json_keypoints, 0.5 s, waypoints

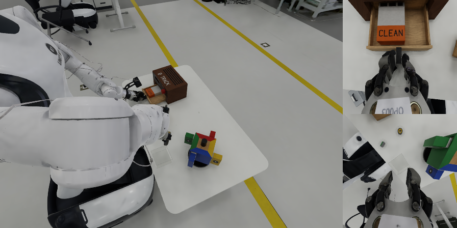R 390 -182 187, 18 25 -95, 82 -57 0, 38. L 408 265 28, 79 8 -61, 10 -100 0, 15. Camera 281 -559 865, 24 57 -78, 92 -39 0
{"right": {"points": [368.5, -211.9, 301.5, 366.3, -164.9, 187.4, 414.1, -198.2, 187.6]}, "left": {"points": [313.9, 256.0, 102.0, 410.0, 247.6, 28.5, 406.6, 282.6, 28.5]}}

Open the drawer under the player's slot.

{"right": {"points": [368.6, -211.9, 301.5, 366.5, -165.0, 187.4, 413.9, -198.1, 187.6]}, "left": {"points": [293.9, 253.7, 101.8, 389.4, 252.7, 28.5, 387.5, 272.6, 28.4]}}
